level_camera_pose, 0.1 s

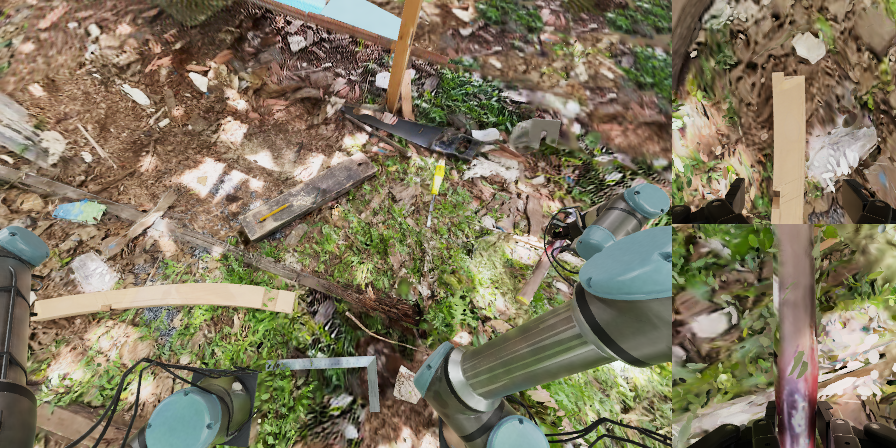R 643 942 286, 0 100 -1, -77 0 64, 36. L -700 794 117, 0 100 0, -15 0 99, 81. Camera 975, 0 94 35, 100 0 0
R661736321500600499423500564036 L325699279500600500485500599081

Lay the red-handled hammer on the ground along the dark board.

R661725322500600500423500564000 L325698279500600500485500599080
